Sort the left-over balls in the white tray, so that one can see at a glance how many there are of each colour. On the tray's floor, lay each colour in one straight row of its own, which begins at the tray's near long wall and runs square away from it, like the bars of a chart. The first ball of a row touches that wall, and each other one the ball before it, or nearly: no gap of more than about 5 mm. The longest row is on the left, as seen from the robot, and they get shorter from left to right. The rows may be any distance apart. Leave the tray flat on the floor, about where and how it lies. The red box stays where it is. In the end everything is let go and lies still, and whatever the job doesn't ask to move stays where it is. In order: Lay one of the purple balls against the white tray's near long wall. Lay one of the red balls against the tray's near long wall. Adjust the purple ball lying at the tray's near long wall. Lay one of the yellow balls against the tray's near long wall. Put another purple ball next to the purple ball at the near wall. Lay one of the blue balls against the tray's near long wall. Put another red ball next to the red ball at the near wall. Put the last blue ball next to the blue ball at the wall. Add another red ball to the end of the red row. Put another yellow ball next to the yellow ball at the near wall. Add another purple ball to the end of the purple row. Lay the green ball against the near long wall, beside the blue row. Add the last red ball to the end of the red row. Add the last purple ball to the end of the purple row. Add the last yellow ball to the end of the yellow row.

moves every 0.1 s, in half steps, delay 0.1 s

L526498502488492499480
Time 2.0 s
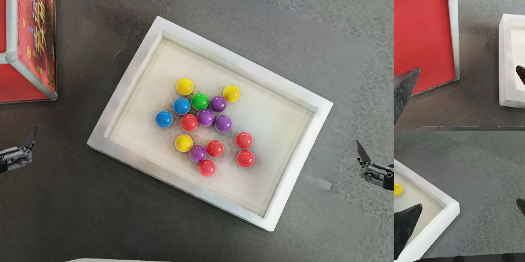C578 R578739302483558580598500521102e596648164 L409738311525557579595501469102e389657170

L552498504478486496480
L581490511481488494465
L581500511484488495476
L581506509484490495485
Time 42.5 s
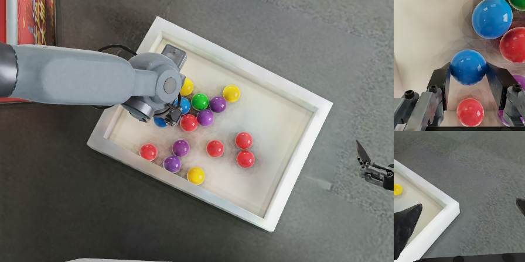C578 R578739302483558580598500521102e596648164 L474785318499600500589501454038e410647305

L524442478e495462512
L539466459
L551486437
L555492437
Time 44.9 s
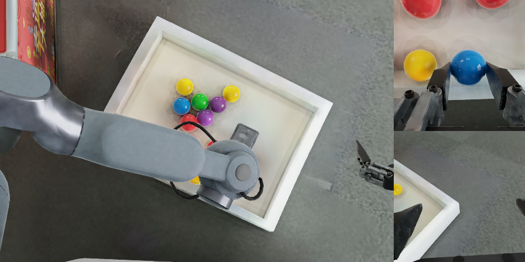C578 R578739302483558580598500521102e596648164 L506785281500600500589500454038e426669296

L497516492e490526475
L499516490
L500510496
L500508498
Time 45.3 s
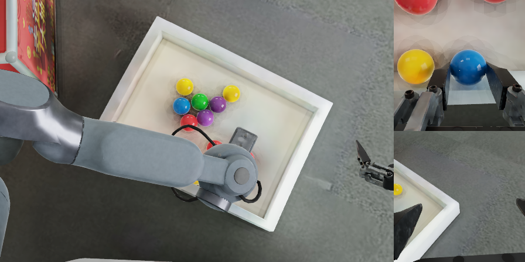C578 R578739302483558580598500521102e596648164 L505788280500600500589500454038e425672293

L502508498
L502506496e495514484
L502502496e493514487
L499502494
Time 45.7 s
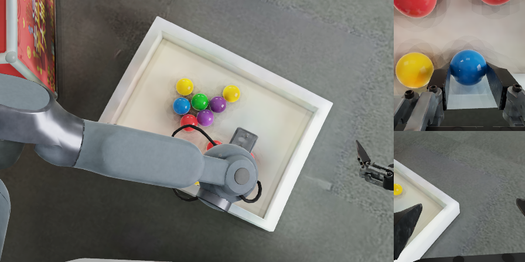C578 R578739302483558580598500521102e596648164 L505789281500600501589500454038e425673292

L500502496
L498502496
L498502496
L498502494
L498502496
L500502496
L498502496
L498502496
L500502496
L498498494
L497494492
L499498492
L502504496
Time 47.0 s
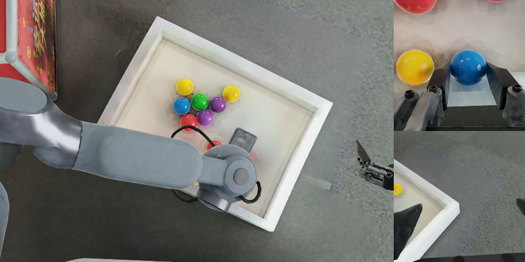C578 R578739302483558580598500521102e596648164 L505788280500600500589500454038e424674291

L502504498e495514486
Le493512487
L500502496
L498500496
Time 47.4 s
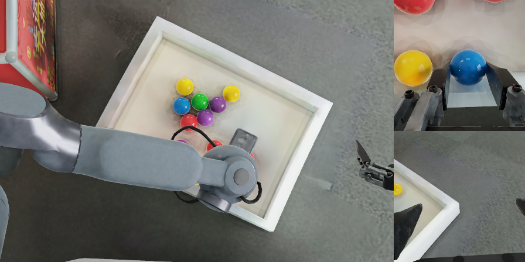C578 R578739302483558580598500521102e596648164 L505789280500600500589500454038e424675290

hold
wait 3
L500502498500500500514
L500502498500500500513
L500500500500500500510
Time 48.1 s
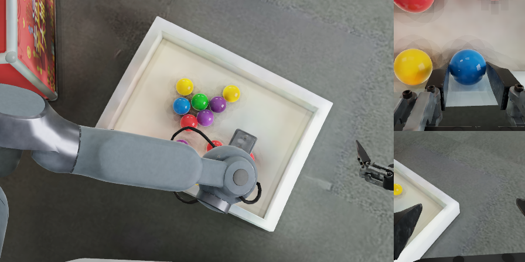C578 R578739302483558580598500521102e596648164 L505789280500600500589500454044e423675289

hold
hold
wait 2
L500484500
L500468500
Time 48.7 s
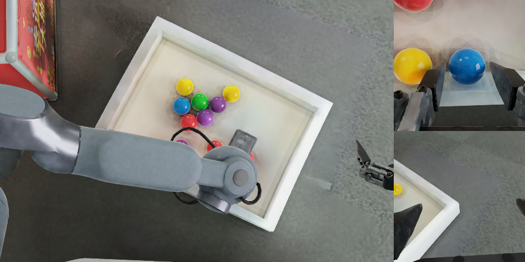C578 R578739302483558580598500521102e596648164 L505788279500600500589500454050e423675289

L506448503
L506440503502498496500
L522448520505500492500e484494501
L535462533507500491500e496498502
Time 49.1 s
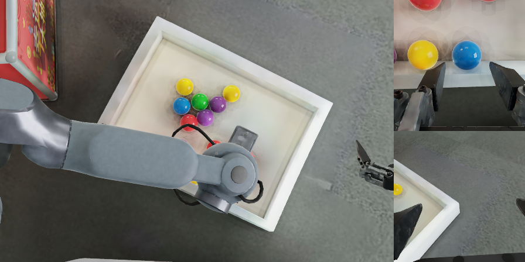C578 R578739302483558580598500521102e596648164 L505779280501600501589500454050e421673291

L543480538505500492500
L539492539505500494500
L531498539506500496500
L525500530
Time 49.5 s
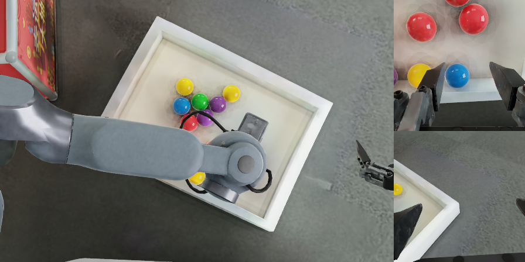C578 R578739302483558580598500521102e596648164 L512776287506600505589497454050e422673292

L520504524502500498500
L516508521504498498500
L513508517
L513508509502500498500
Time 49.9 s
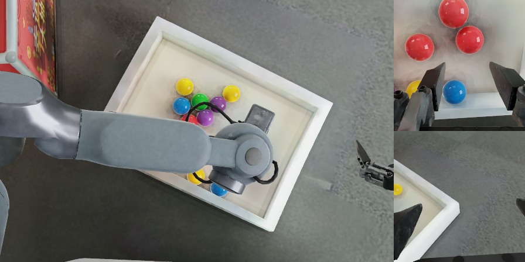C578 R578739302483558580598500521102e596648164 L516777292507600507589497454050e425673292

L511508507e501512488
L509508507502500498500e499514488
L511508507
L508506505
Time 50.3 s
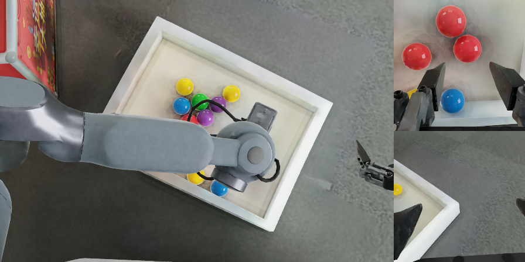C578 R578739302483558580598500521102e596648164 L518778294509599508589496454050e425674291

L506502503
hold
hold
hold
hold
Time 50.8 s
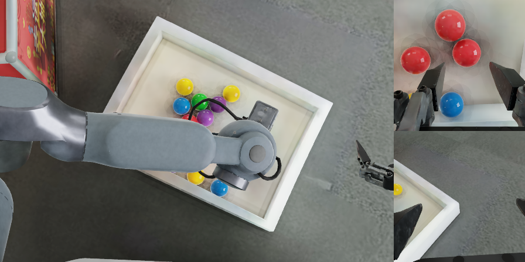C578 R578739302483558580598500521102e596648164 L519779294509599508589496454050e426674291

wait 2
L500512502499500488500
L498524504498502478500
L488532503499500488500
L496530498
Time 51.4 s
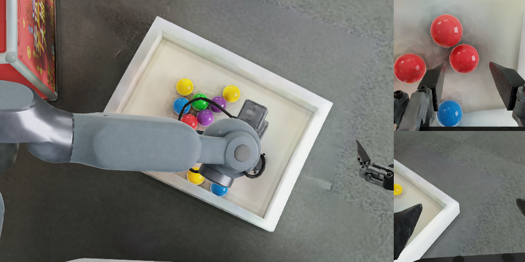C578 R578739302483558580598500521102e596648164 L520781295518598508588488453050e421674290

L506536498
L504544504
L498530502500498502483e511518483
L496512500500498502483e501512488
